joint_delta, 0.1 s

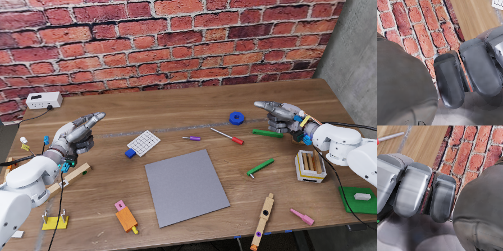R joints -57 -57 0 -113 66 -31 -7, 606 -248 247, 36 92 -15, -62 36 70, 94, tips -72 -114 230, -72 -225 229, -26 -147 132, -5 -150 127, 11 -158 120. L joints 59 57 -1 -113 -68 29 12, 609 247 273, 32 -94 -12, 66 31 -69, 94, tips -86 117 216, -89 227 214, -34 149 120, -14 153 120, 4 157 115. Camera 41 66 873, 64 -10 -76, -15 -99 0

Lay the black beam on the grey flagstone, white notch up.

R505443556493562419511500 L515551432481434582519500
